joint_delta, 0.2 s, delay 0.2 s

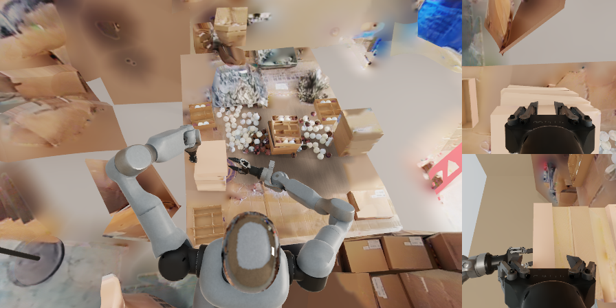R joints -13 57 -59 73 141 -25 -29, 554 89 207, 31 95 0, -1 0 -100, 87. L joints 120 57 -52 -88 117 -27 -39, 556 279 211, 16 3 -99, 98 15 16, 33. Camera -108 40 1422, 51 3 -86, 7 -100 0

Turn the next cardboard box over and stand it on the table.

R509500485501510506493501 L500517489500485488501501
